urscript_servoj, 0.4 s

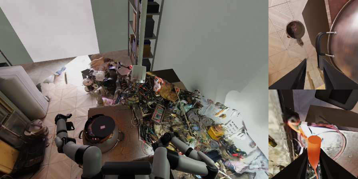R joints 2 80 -19 -136 -83 -61 -40, 279 -239 70, 8 4 -100, -31 95 1, 21. L joints -36 43 -8 -46 -4 53 -71, 447 509 102, 15 -30 -94, -9 -95 28, 30. Camera -128 -4 1200, 70 -4 -71, -2 -100 3
servoj([0.0342, 1.4003, -0.3300, -2.3822, -1.4512, -1.0603, -0.6966]) # right
rq_move(195) # right
servoj([-0.6199, 0.7510, -0.1437, -0.7951, -0.0618, 0.9260, -1.2409]) # left
rq_move(170) # left

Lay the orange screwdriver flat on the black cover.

servoj([0.0061, 1.3572, -0.3394, -2.3733, -1.4117, -1.0890, -0.7512]) # right
rq_move(212) # right
rq_move(169) # left
